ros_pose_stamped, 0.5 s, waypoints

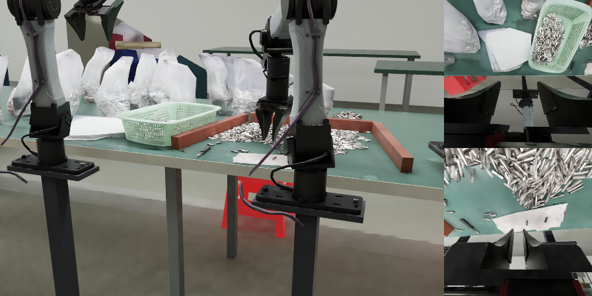R 258 -164 58, 4 2 -100, -16 -99 -2, 21. L 277 357 300, 47 1 -88, -1 -100 -1, 87. Camera -800 -424 340, 90 33 -28, 35 -94 0
right_pose: {position: {x: 0.2578, y: -0.1644, z: 0.0582}, orientation: {x: -0.997, y: 0.081, z: -0.017, w: 0.010}}
right_gripper: {position: 0.0210}
left_pose: {position: {x: 0.2766, y: 0.3566, z: 0.2998}, orientation: {x: -0.970, y: 0.005, z: -0.242, w: 0.005}}
left_gripper: {position: 0.0870}

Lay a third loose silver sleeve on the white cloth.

right_pose: {position: {x: 0.3324, y: -0.0023, z: 0.0534}, orientation: {x: -0.940, y: 0.342, z: -0.012, w: 0.019}}
right_gripper: {position: 0.0213}
left_pose: {position: {x: 0.2765, y: 0.3565, z: 0.2999}, orientation: {x: -0.970, y: 0.005, z: -0.242, w: 0.005}}
